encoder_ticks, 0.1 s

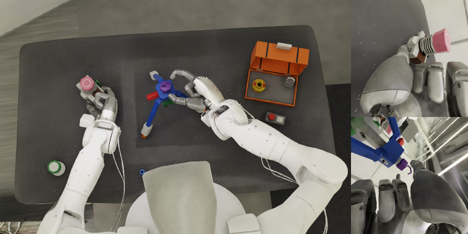R joints 58 -49 14 103 -62 -30 -2, 496 -5 254, 21 95 -24, -98 20 -8, 49, tips -53 -68 198, -49 -125 197, -23 -77 97, -4 -81 91, 15 -88 82. L joints 22 -36 55 88 127 11 13, 556 281 60, 74 60 -31, 64 -77 3, 60, tips -51 64 200, -50 137 200, -21 75 100, -1 76 94, 18 83 84. Camera 75 26 1538, 24 -2 -97, -10 -100 0
2707,1495,2212,3220,1342,1707,2028,49,-53,-68,198,-49,-125,197,-23,-77,97,-4,-81,91,15,-88,82,2299,1636,2677,3051,3498,2168,2195,60,-51,64,200,-50,137,200,-21,75,100,-1,76,94,18,83,84

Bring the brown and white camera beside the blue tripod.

2708,1480,2217,3231,1347,1711,2030,51,-53,-69,198,-49,-124,197,-23,-77,97,-4,-81,91,15,-88,82,2282,1617,2678,3088,3492,2170,2186,43,-51,64,200,-50,136,200,-21,75,100,-1,76,94,18,83,84
